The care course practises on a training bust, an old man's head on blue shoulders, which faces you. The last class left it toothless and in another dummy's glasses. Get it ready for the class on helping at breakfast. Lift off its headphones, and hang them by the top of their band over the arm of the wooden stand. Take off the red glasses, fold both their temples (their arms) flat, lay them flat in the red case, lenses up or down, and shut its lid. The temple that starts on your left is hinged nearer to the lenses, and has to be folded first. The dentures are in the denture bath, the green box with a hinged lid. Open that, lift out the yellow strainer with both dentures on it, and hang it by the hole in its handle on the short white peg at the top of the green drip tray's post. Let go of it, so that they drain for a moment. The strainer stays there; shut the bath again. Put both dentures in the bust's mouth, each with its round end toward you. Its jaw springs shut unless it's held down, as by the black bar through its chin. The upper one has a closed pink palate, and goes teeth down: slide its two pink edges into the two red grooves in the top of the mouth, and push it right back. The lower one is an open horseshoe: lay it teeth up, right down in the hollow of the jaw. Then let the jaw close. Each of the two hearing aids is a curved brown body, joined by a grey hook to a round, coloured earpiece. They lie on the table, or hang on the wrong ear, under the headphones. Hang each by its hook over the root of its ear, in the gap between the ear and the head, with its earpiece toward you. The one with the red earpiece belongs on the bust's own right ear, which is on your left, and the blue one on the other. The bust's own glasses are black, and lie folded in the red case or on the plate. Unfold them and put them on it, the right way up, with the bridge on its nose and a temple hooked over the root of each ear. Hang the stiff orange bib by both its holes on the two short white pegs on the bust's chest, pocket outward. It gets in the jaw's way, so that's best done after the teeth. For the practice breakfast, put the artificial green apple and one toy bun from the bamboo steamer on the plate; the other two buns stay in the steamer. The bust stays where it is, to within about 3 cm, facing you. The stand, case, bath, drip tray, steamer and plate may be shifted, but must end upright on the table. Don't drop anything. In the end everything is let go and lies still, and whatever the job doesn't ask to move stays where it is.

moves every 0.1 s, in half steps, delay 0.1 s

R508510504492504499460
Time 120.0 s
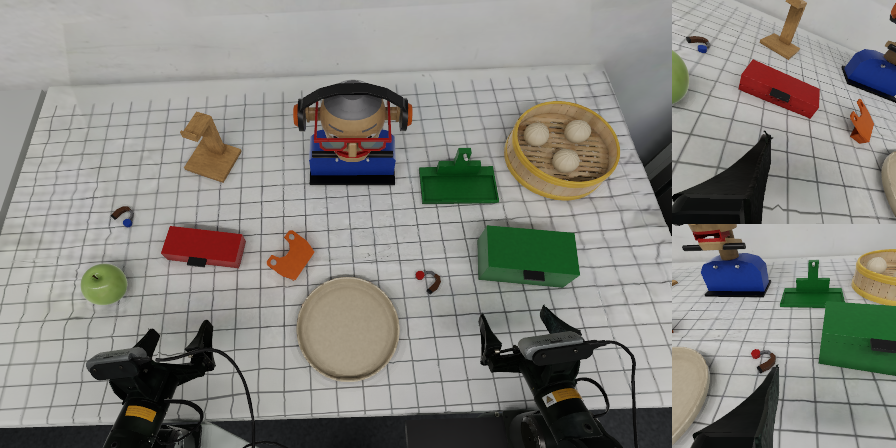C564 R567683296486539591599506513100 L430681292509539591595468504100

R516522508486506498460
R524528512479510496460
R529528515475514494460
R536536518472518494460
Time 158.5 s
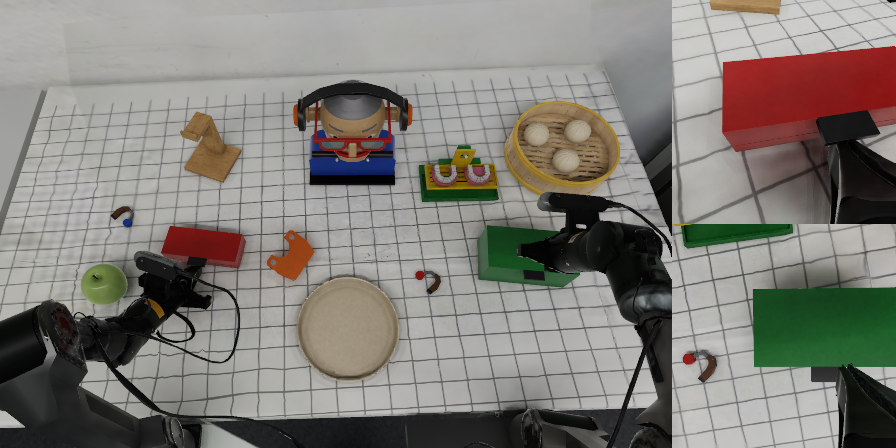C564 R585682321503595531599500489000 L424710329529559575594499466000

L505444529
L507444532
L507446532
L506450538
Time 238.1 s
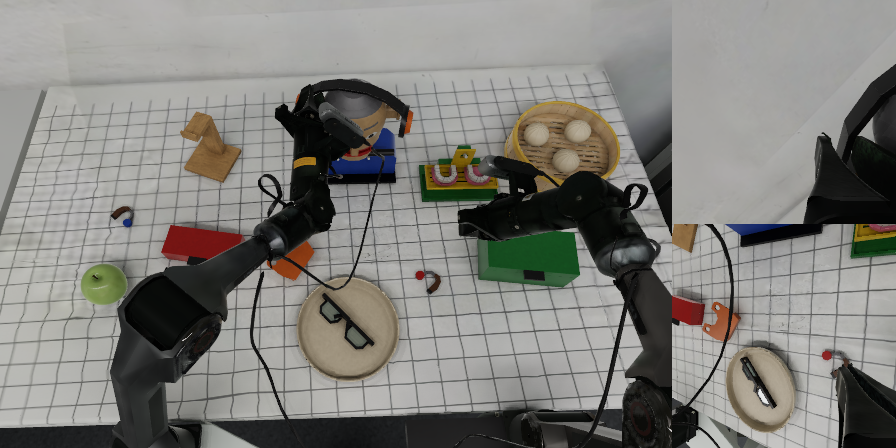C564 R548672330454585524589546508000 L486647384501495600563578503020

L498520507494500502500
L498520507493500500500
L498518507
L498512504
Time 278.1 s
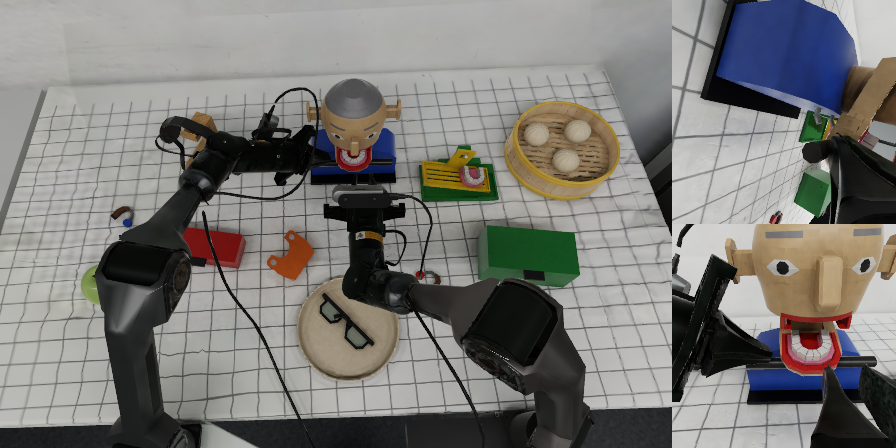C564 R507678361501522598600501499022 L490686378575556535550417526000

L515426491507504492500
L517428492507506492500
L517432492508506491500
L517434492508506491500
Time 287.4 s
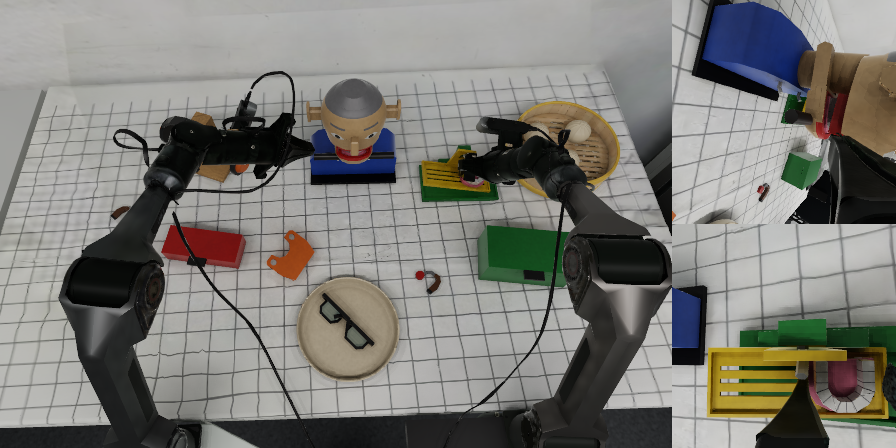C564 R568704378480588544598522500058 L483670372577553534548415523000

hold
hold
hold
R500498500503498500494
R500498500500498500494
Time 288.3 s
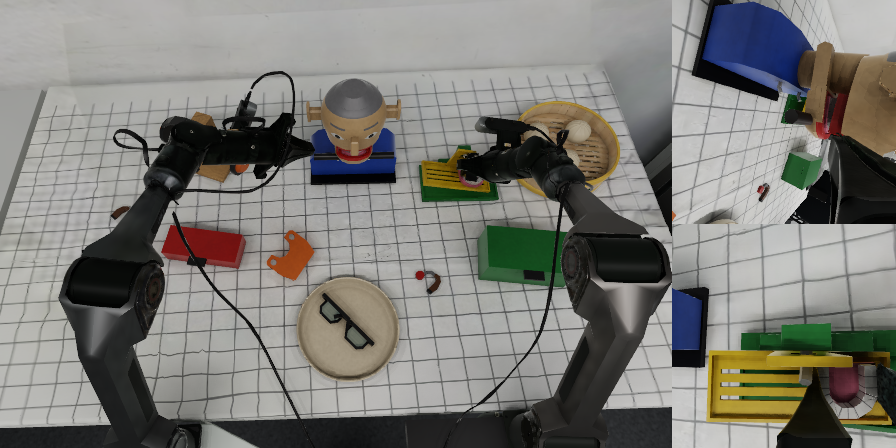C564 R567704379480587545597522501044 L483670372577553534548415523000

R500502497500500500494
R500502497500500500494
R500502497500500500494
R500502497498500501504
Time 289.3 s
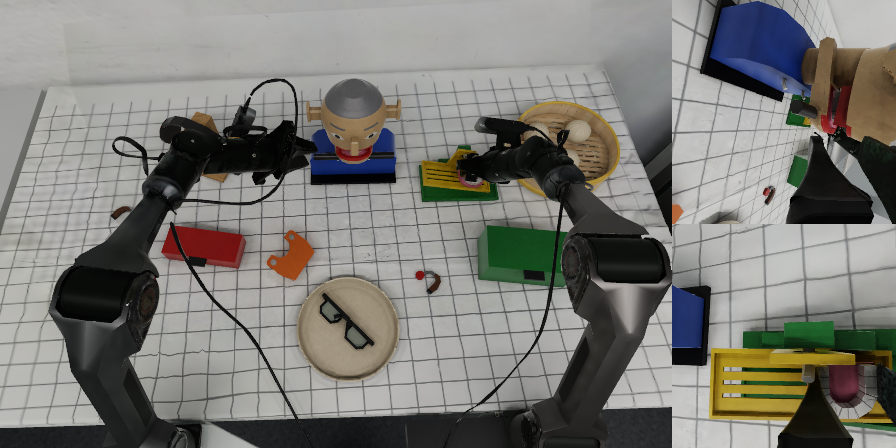C564 R567704378479587545597523502043 L483670370574555538551416521031

R519450473 L526490465533480523500
R520454457 L524502466528478524500
R506460445497504502500 L521514469525478526500
R491466442495508506500 L520520470526478528500
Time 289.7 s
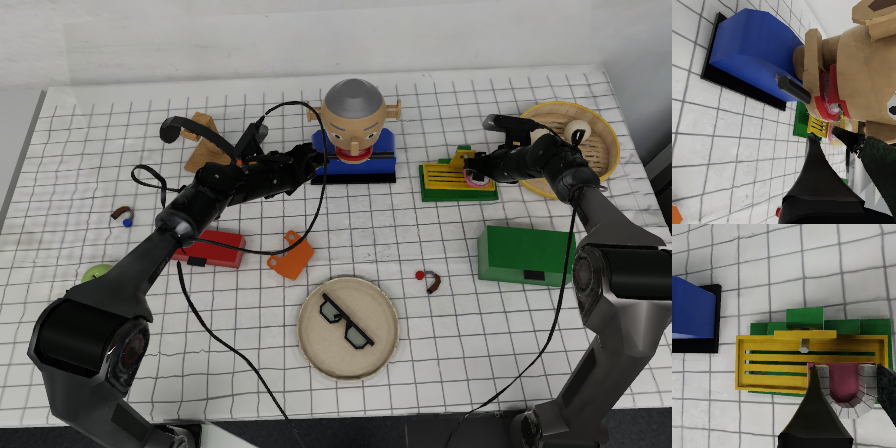C564 R568697374478587545597523501043 L488669362561556556561422511035

R462468454489514519500 L518516468529478528500
R438468465486520528500 L520510467532480526500
R418468472484524535500 L522496463537484522500
R411468473484526538500 L525484461541486517500
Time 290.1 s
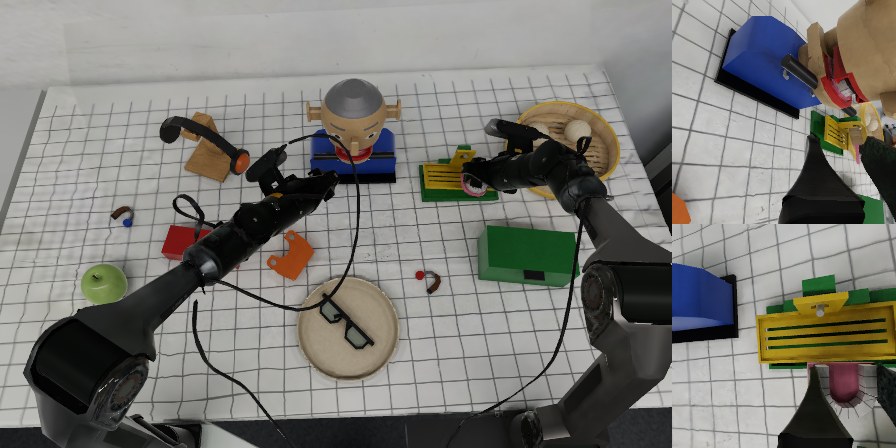C564 R563692367474587542595532493043 L492672355545555570572431507035

R441476482488518527500 L517480477530490507500
R443476481486518528500 L519478473530492507500
R434474480485520529500 L524480462534492509500
R449476483488516524500 L518484468526494508500
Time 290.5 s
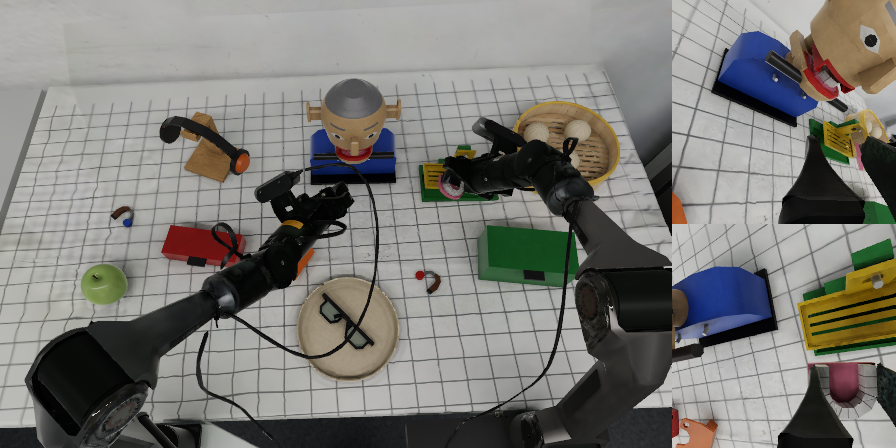C564 R552690364465585539587545480043 L495671349538544581577436499035

R440474481487518525500 L519488463527490509500
R430472478485518529500 L522494456530488512500
R448476485488516524500 L516496465523488510500
R441474482488518527500 L516508462524486515500
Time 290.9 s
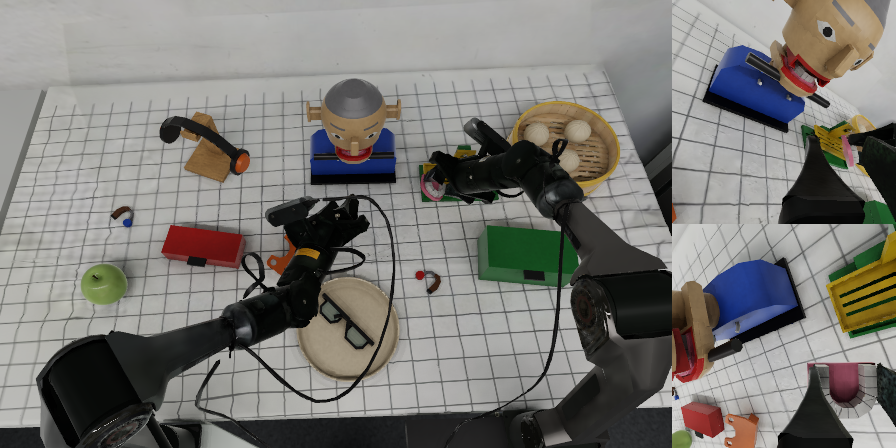C564 R542687362458582538577555467043 L499668342533533589580441492035

R431472480486520531500 L522516456526484518500
R448476485490516523500 L516516465521488514500
R443474485489518526500 L512514496516490511500
R435470487489520529500 L514516525512492509500
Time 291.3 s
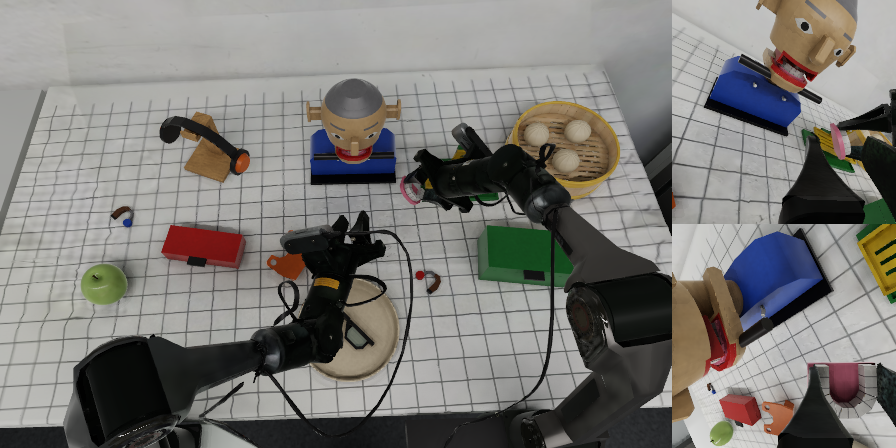C564 R532685358450579535566561457043 L503669336526524594585448490035

R451474492491518522500 L511512527508494507500
R451472492490518523500 L508504517505498504500
R453472491491518522500 L503496510
R453472491493518523500 L503496508
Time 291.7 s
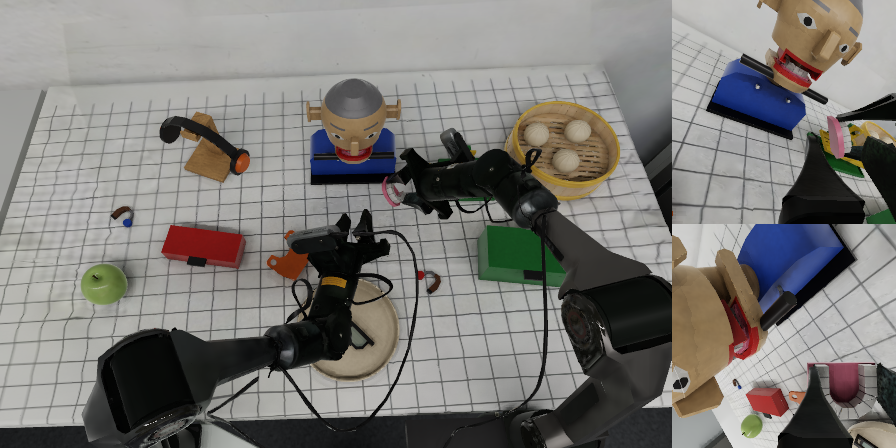C564 R523682356444575536554566447043 L504672338523522595586450491035

R466478496495514516500 L503496508
R471480495497510515500 L505496506
R475480497495510514500 L502496506
R476480498495510514500
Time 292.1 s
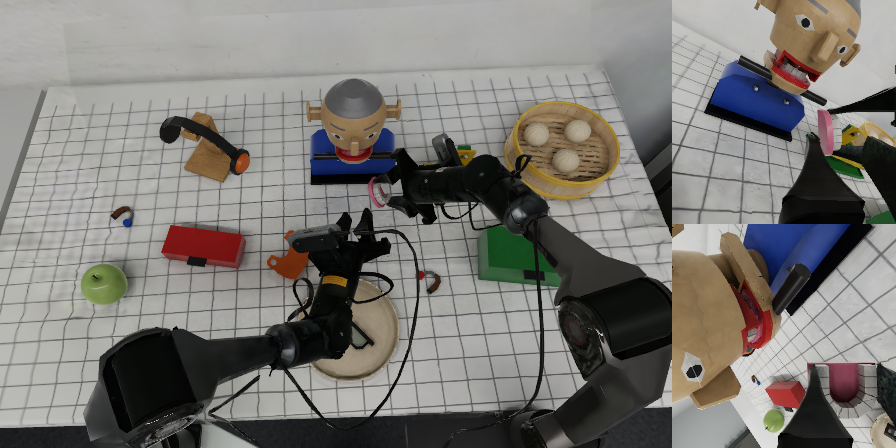C564 R517681355440571537545568442043 L504672338523522595586450490035

R479480499497510512500
R480480497497508510500
R482482496497508510500
R483482498497508510500
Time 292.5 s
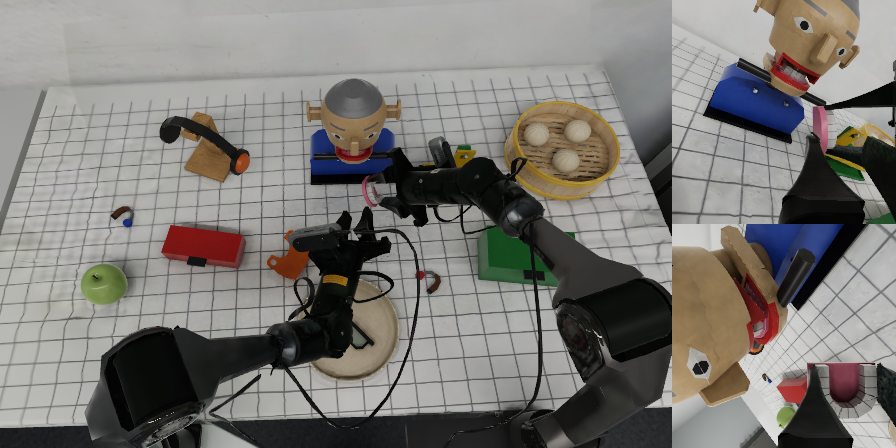C564 R513679354438569538538568437043 L504671339523521595587451490035

R483482498497506510500
R487484500499506508500
R493486500501504504500
R497486502
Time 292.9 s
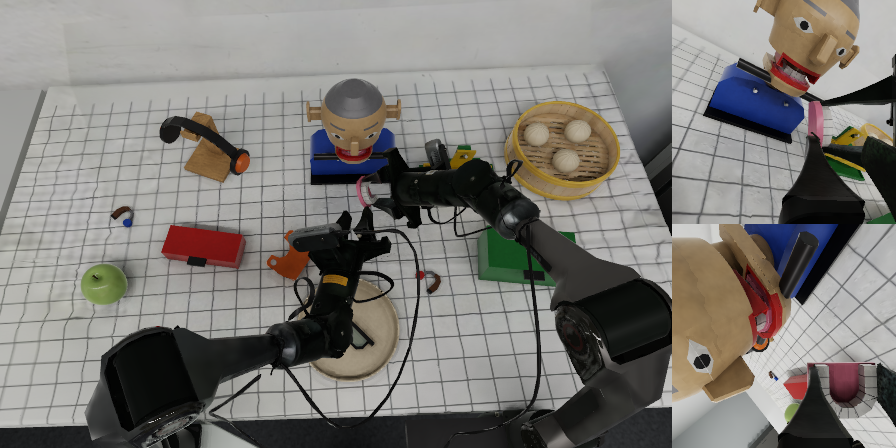C564 R511679354437567538534568435043 L504671339523521595587451490035

R498486501
R501486502
R501486502
R501490502
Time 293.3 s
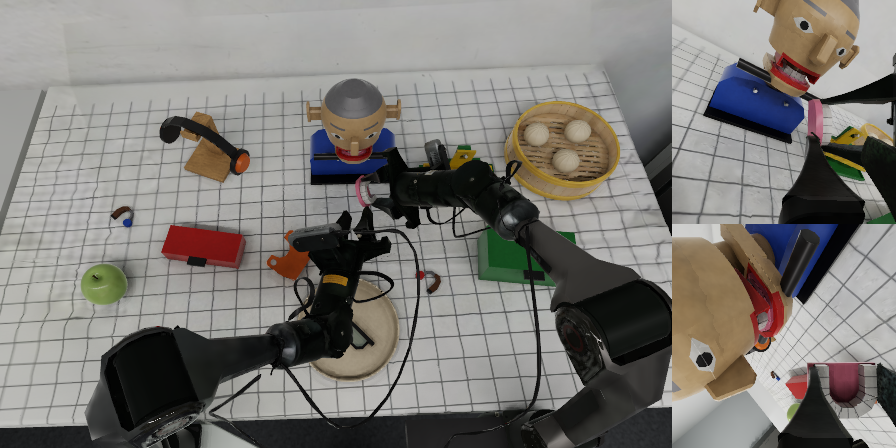C564 R511678353436567539533568435043 L504671339523521595587451490035

R501494502
hold
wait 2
L504504515
L506506528503498500500
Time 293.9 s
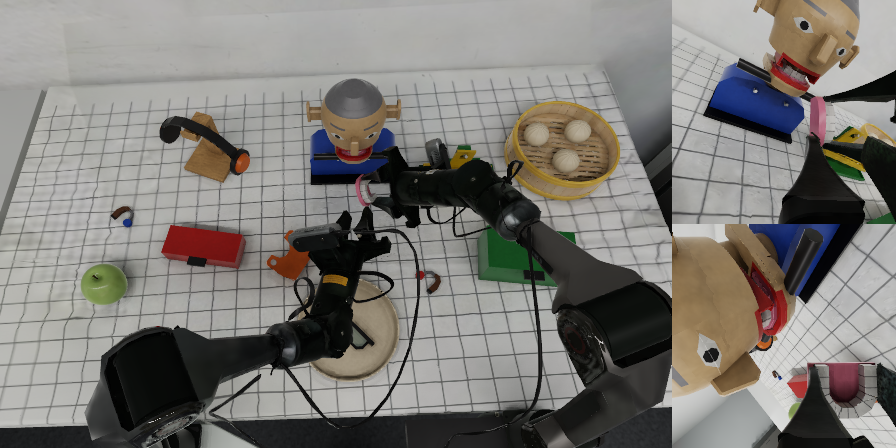C564 R511677353436567539532569435043 L504671339523521595587451490035

L507508532
L506508521
L507506515
L508506514
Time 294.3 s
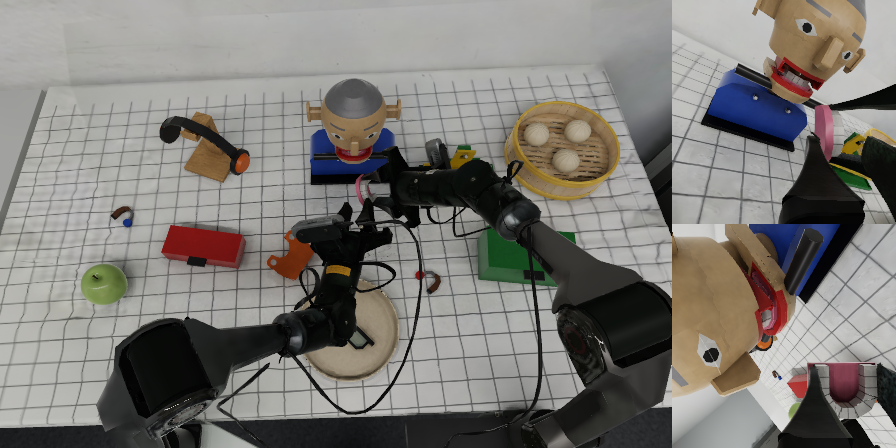C564 R511677353436567539532569435043 L505672344521519596587452490035

L508506517
L509506511
L507508510
L509510511
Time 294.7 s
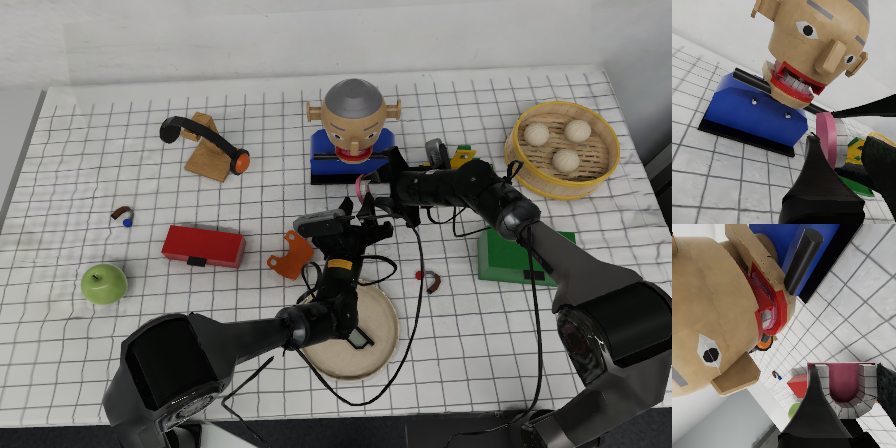C564 R511677353436567539532569435043 L505672347521518596587452490035

L510510513
L509510511
L508508504
L507506500
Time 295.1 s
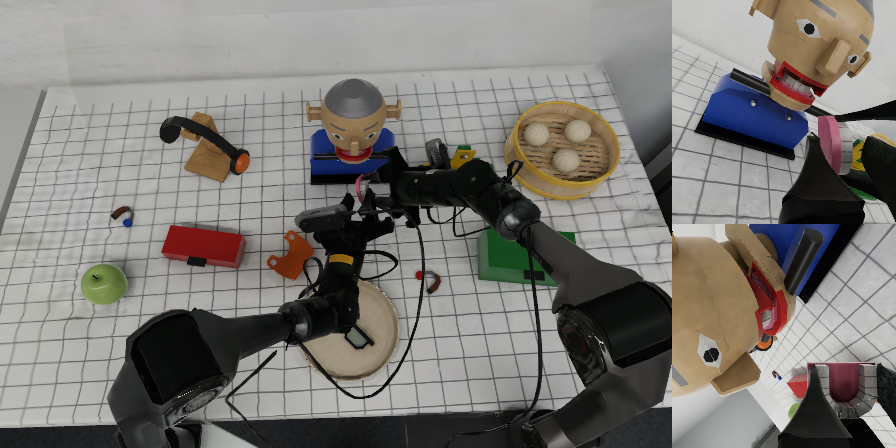C564 R511677353436567539532569435043 L506673349521518596587452490035

L506506498
L505506496
L505506496
L503506498
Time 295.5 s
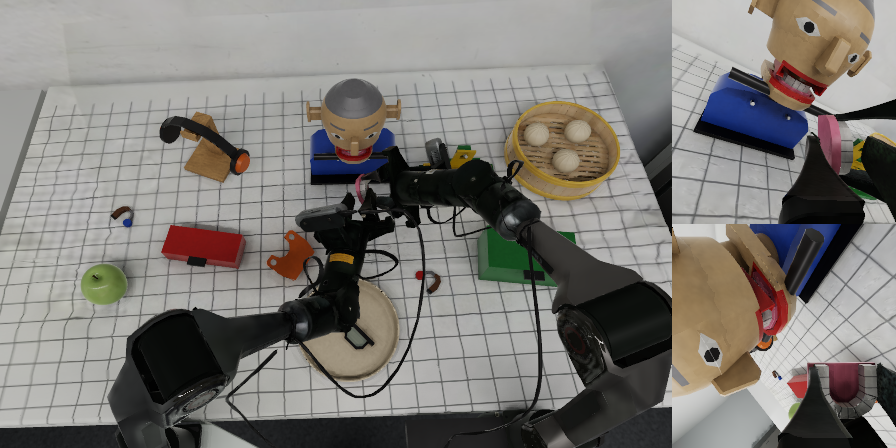C564 R511677354436566539532569435043 L506673349521518596587452490035

L502504499
hold
hold
hold
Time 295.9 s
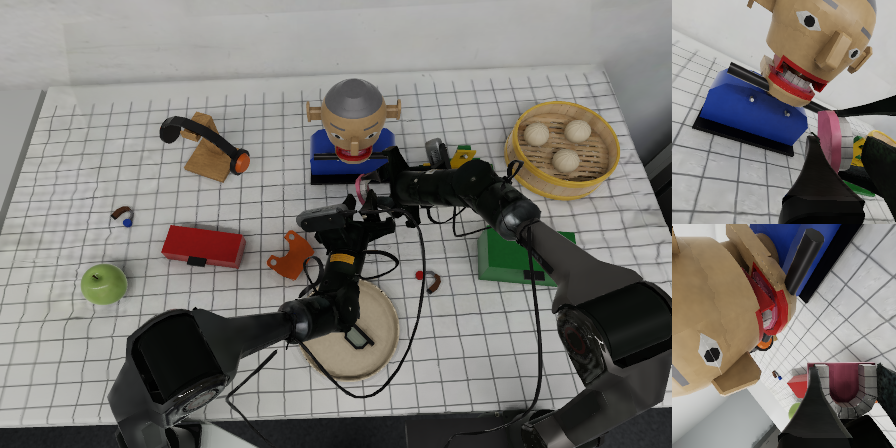C564 R511677354436566539532569435043 L506673349522520596587452490035

L500500500502500499491
L500500500502500499491
L499500498500500500482
L497502500501500502483
L497502500501500502486
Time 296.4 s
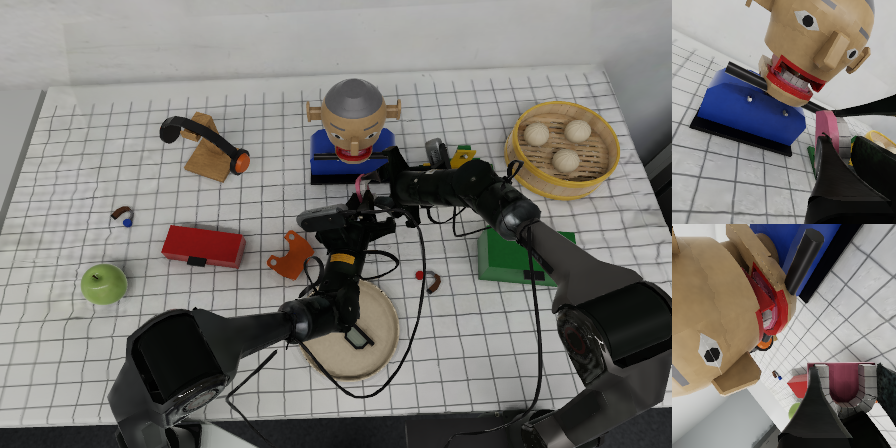C564 R511677354436566539532569435043 L507673349522519596586451490018

L497502500500500500488
L497502500500500500493
L497502500501500502493
L497502500501500502493
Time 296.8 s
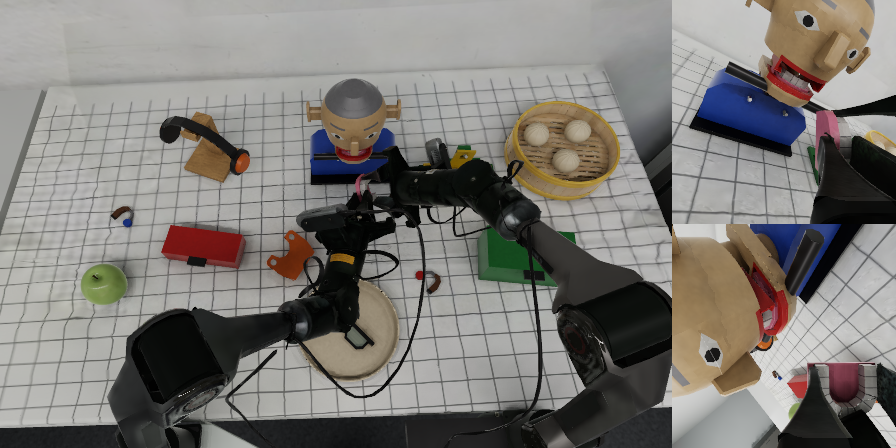C564 R511677354436566539532569435043 L507673349523519596586451489016

hold
hold
hold
R499500498498500501514
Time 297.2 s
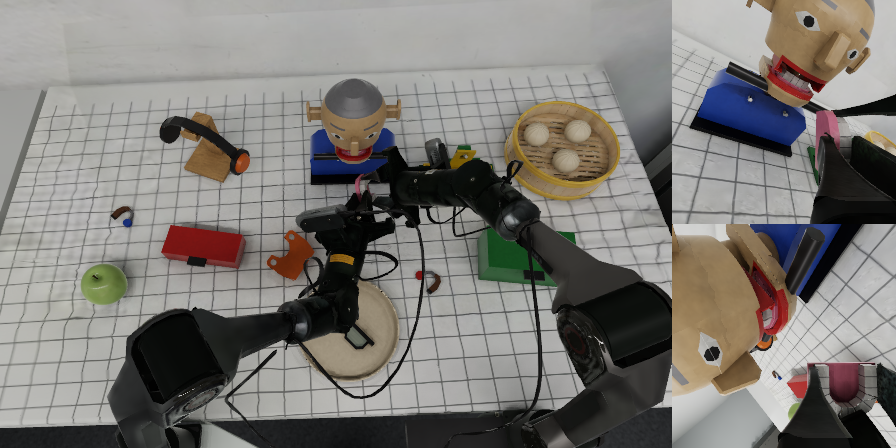C564 R510677354436567539532569435043 L507673349523519596586451489016

R499500498498500501512
R499500498500500500507
L503496500
L503494500
